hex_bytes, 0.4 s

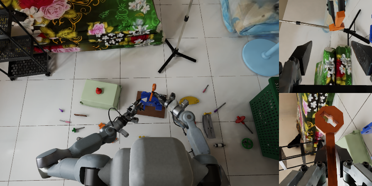R 97 1205 411, -66 35 67, 25 94 -24, 14. L 11 1182 341, 66 5 75, 10 98 -16, 61. Camera 1515, 0 95 32, 100 0 0

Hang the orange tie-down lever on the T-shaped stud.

7F77219689E771483FFFF80080580E7FF7FF800683
